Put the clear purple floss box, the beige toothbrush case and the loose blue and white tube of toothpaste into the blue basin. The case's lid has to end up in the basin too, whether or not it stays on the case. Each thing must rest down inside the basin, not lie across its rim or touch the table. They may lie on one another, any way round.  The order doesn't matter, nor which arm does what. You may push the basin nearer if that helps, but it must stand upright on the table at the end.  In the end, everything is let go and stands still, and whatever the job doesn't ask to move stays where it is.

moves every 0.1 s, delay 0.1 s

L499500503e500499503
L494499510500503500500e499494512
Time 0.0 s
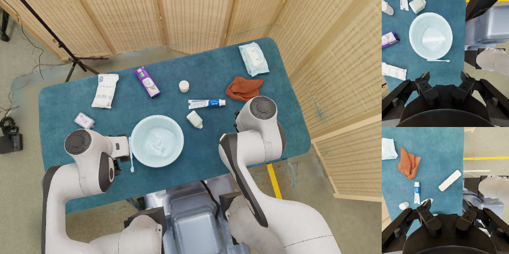C577 R551732296502600502520501402085e572648178 L430733272500600499519499402085e449648157

L487499521500506500500e498489525
L478500535500509500500e496482544
L466505549499512500500e492476564
L455511562498515499500e487474583
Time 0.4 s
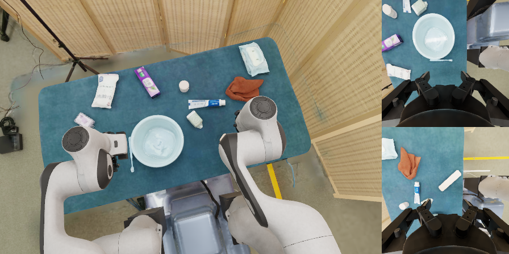C577 R551732296502600502520501402085e572648178 L425731281499600502511502401085e448645166

L444520572497518499500e480476600
L434530579496520499500e472481612
L426541582496522499500e464491619
L420552582496523500500e456503621
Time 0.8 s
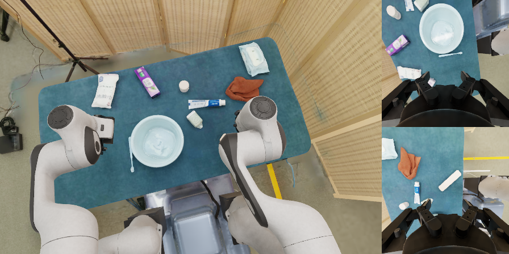C577 R551732296502600502520501402085e572648178 L411735298499600503495503400085e444641186

L415563579497523500500e450515619
L412572572497523500500e446527613
L435556551497517500500e459525583
L436560545497516500500e457533575
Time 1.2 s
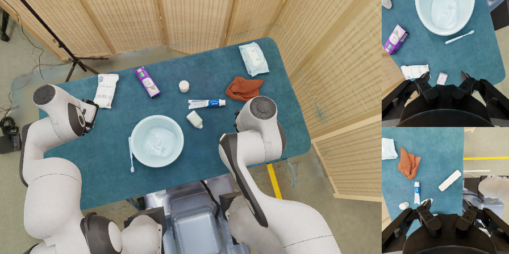C577 R551732296502600502520501402085e572648178 L388752316500600501474501403085e433644213

L438563541498517500500e456539568
L435568539499519500500e453545564
L435573533499518500500e453549560
L441571526499516500500e456549551
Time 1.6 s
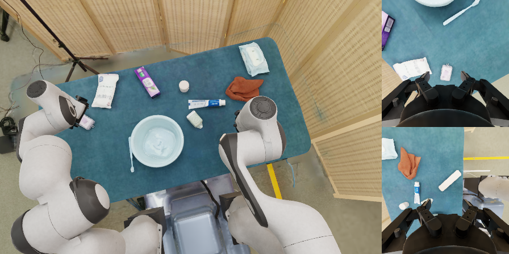C577 R551732296502600502520501402085e572648178 L370769325500600501459500409085e422653231

L453561521500513500500e463544540
L468543517500509500500e474533528
L482524514500506500500e484521517
L491511511500504500500
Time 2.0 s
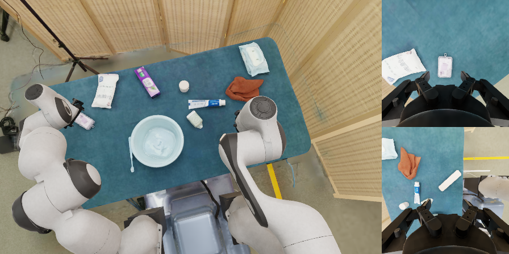C577 R551732296502600502520501402085e572648178 L359784328500600500451500413085e414662240

L496504509500503500500
L497502505
L498504503
L498505501
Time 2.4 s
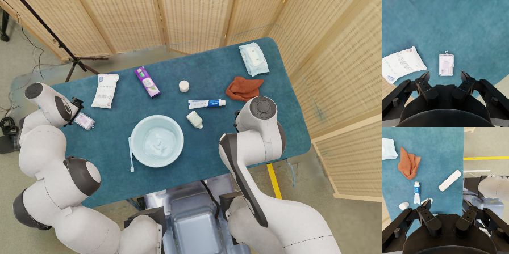C577 R551732296502600502520501402085e572648178 L359784330499600501450500413085e413664242

L498505501
L498504500
L499503500
hold
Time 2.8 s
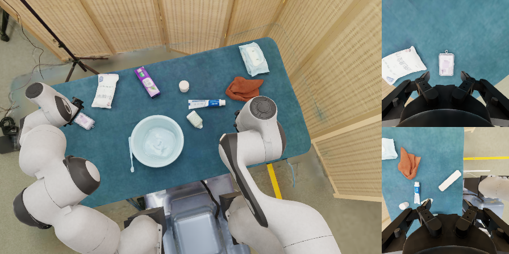C577 R551732296502600502520501402085e572648178 L358785331499600500449500414085e412664242

hold
L501498499
L501498499
hold
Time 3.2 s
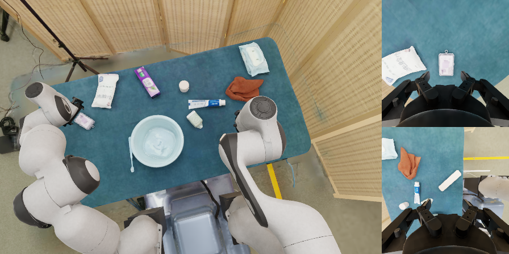C577 R551732296502600502520501402085e572648178 L358785331500600500449500414085e412665243

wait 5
L502511496
L503524493500501500500
L503538493
L502550496
L500542499
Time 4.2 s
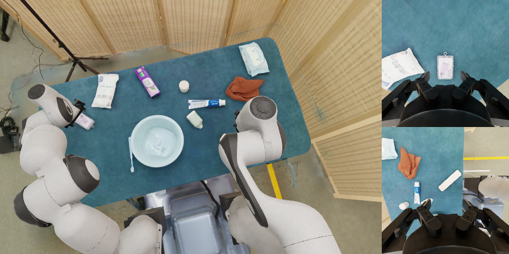C577 R551732296502600502520501402085e572648178 L359794328501600498449499414085e411667244

L498536502502501502500
L497529503503501502500
L497522504503501502500
L497517504503501501500
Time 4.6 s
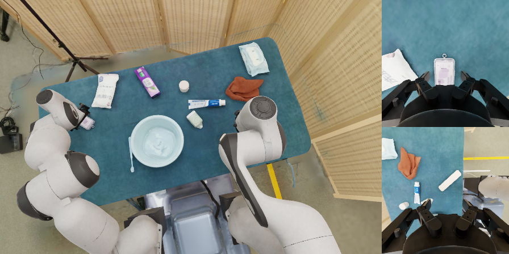C577 R551732296502600502520501402085e572648178 L359801328501600498448499415085e409671247

L497513504
L497510504
L497507505
L497506505
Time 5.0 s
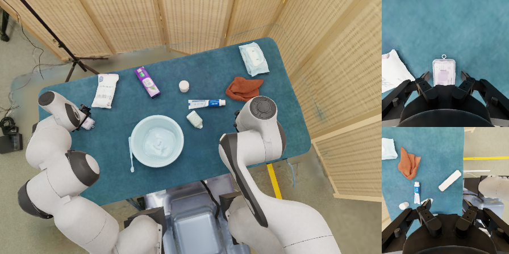C577 R551732296502600502520501402085e572648178 L360803328501600498448499415085e408672248

L497505505
L497505505
L497505505
L498505504
L499504503501500501460
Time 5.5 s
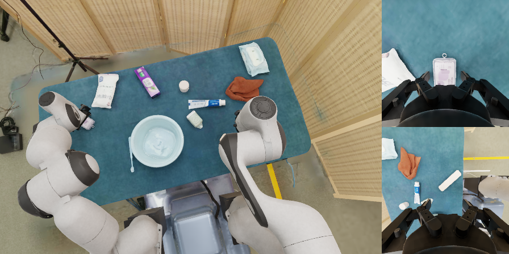C577 R551732296502600502520501402085e572648178 L359804328500600500447500415085e408672248

L500502502501500500460
L500500501500500500460
L500499501500500500460
L500498500500500500460
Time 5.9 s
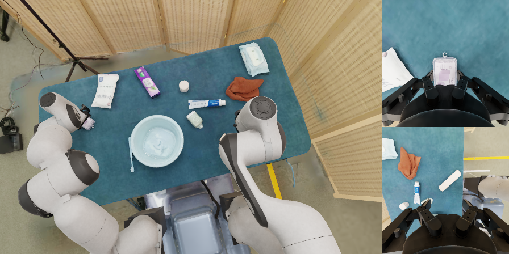C577 R551732296502600502520501402085e572648178 L359805329500600500447500415056e408673248

L500499500500500500460
L500499500500500500460
L500499500500500500460
hold
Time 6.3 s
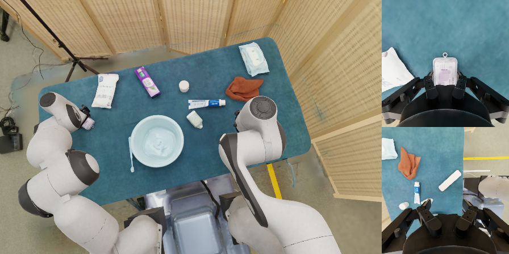C577 R551732296502600502520501402085e572648178 L359805329499600501447500415056e408672248

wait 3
L500484500
L500469500
L505450498
L510434494
L523429488
L535430483
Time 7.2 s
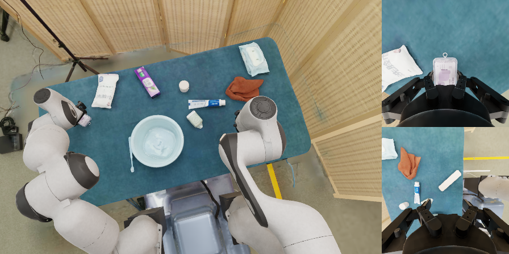C577 R551732296502600502520501402085e572648178 L358791331499600502447501415056e411667244

L545442478
L549454475497498499490
L539472476497497499490
L527485479497497499490
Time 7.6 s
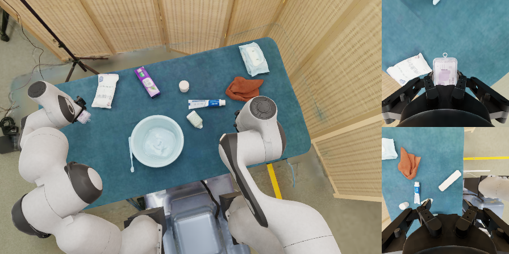C577 R551732296502600502520501402085e572648178 L368775330499600503446502416056e417658237

L515495482497497499490
L509499485497497499490
L507500487497497499490
L506499488498497500490
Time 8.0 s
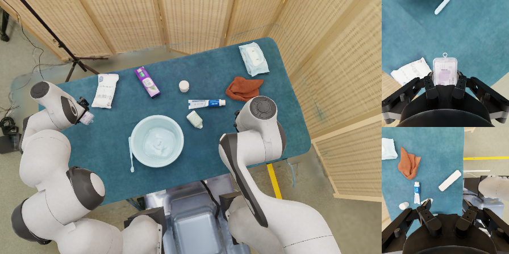C577 R551732296502600502520501402085e572648178 L371775327499600502446501416056e419655234

L505497490
L504496493
L502496496
L501498498
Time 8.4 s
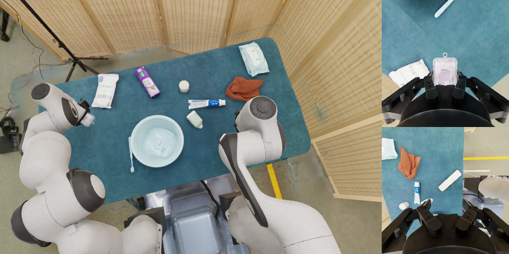C577 R551732296502600502520501402085e572648178 L372774325500600501448501415056e420654233

hold
hold
L498502501
L498501501
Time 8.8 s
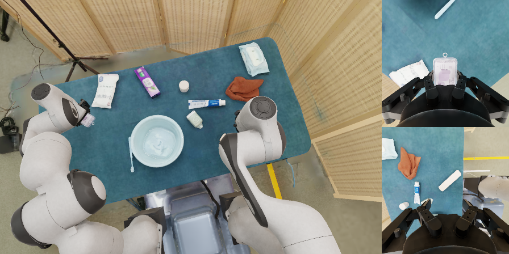C577 R551732296502600502520501402085e572648178 L373774325500600501448500415056e421654233

L498501502
L498501502
L499501502
L499501502
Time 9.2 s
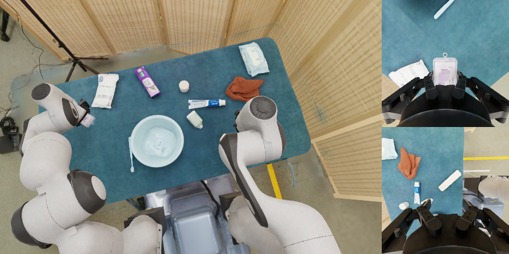C577 R551732296502600502520501402085e572648178 L372774325499600500448500415056e422653233

L499501502
L508501504e502500502
L532501506500503500490e511496500
L567502507500506500490e523491496
L605503503500510500490e537484488
L637502493501513500490e547478477
L605498489502510501490e538480477
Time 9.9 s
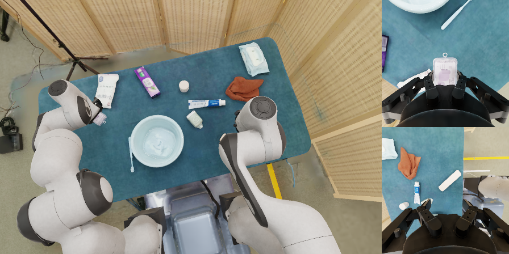C577 R551732296502600502520501402085e572648178 L397776328500600498441498419056e428652232

L612498474502510501490e538478467
L613499458503511500490e536477458
L622502442503513500490e535477450
L590501451503509500490e525482458
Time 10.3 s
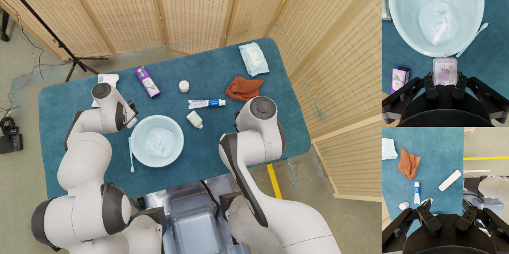C577 R551732296502600502520501402085e572648178 L433777320499600498431498427056e439647226

L584501444503509499490e519483455
L569500443503508499490e512486456
L559502444503508499490e508488458
L545501454503506499490e504490465
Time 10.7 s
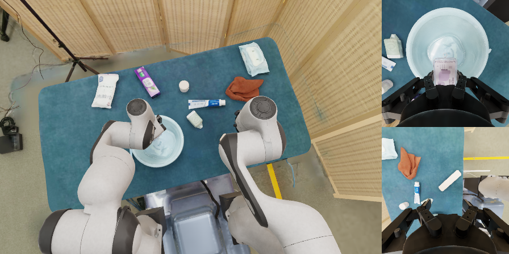C577 R551732296502600502520501402085e572648178 L459779305498600497424497435056e446643217

L524499471503503499490e501493474
L508497486503501499490
L500496495503500499490
L498497499503500499490
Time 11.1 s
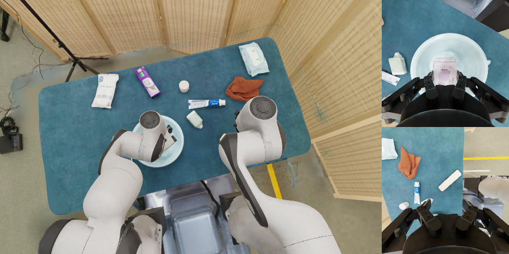C577 R551732296502600502520501402085e572648178 L465779297498600498422497437056e447642211

L498498499503500499490
L498499499503500499490
L498499498
L499498499
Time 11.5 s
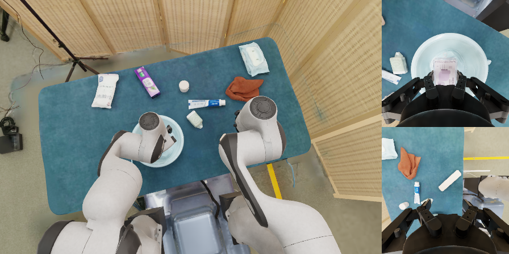C577 R551732296502600502520501402085e572648178 L465779297499600500422499437056e446642210

L500498499
hold
hold
hold
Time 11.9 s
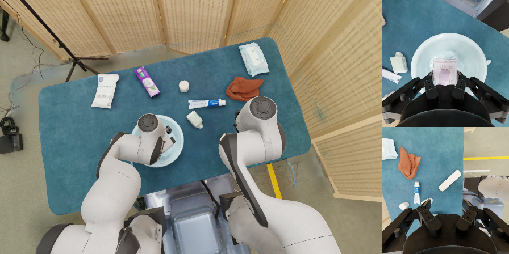C577 R551732296502600502520501402085e572648178 L465778297499600501422500437056e446641209

hold
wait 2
L499516500
L499530500
L499545500
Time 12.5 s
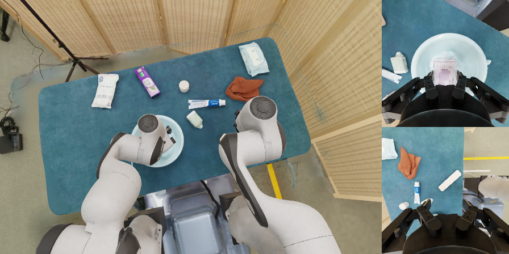C577 R551732296502600502520501402085e572648178 L465779297499600502422501437056e447642211

L500554500
L500549502
L501547503
L501545505
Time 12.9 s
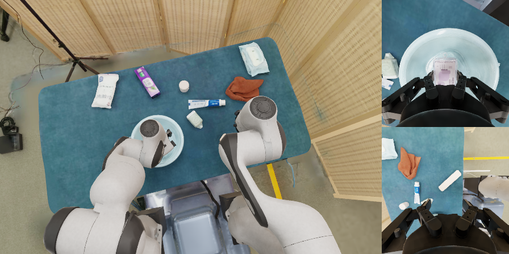C577 R551732296502600502520501402085e572648178 L464792296499600501422500437056e448645220

L501537506
L501530507
L501521508
L501515509
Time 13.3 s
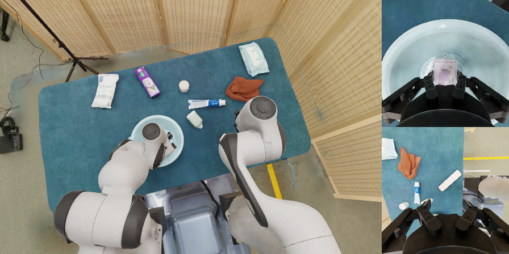C577 R551732296502600502520501402085e572648178 L464801295500600501422500437056e450648227

L501510508
L501507508
L501506507
L500506507
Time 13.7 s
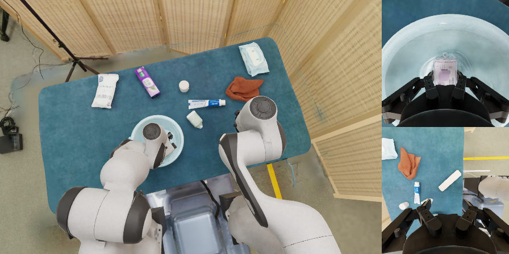C577 R551732296502600502520501402085e572648178 L464802295500600501422500437056e450649229

L500506506499500500520
L500506506499500500520
L500505504499500500520
L500503502499500500513
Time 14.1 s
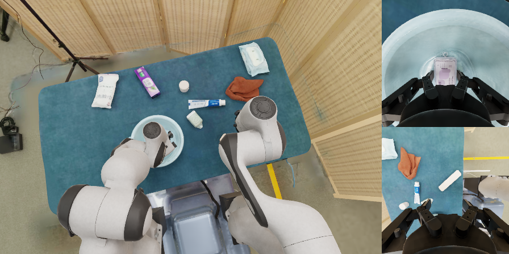C577 R551732296502600502520501402085e572648178 L465803297500600501422500437072e450650231

hold
hold
L500498498
L500498498
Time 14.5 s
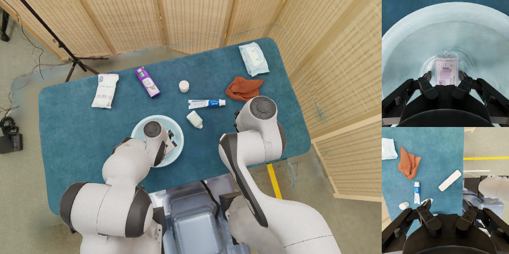C577 R551732296502600502520501402085e572648178 L465804297500600501422500437076e450650232

L500498498
L500498498
L500498498
L500498498
L500481498
L500464498
L500441499
L500425500
